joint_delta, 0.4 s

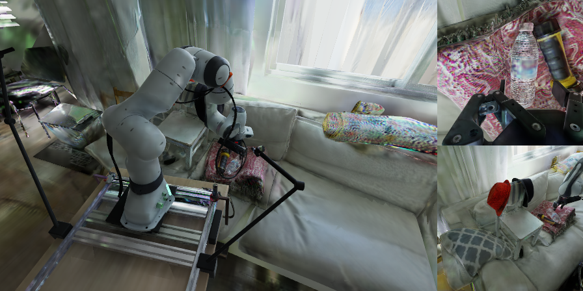R joints -31 54 2 -115 6 173 -8, 495 -273 207, 8 1 -100, 46 89 5, 75. Camera -488 -376 1135, 74 16 -65, 21 -98 0

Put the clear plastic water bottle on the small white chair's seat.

R491599511581499510484499
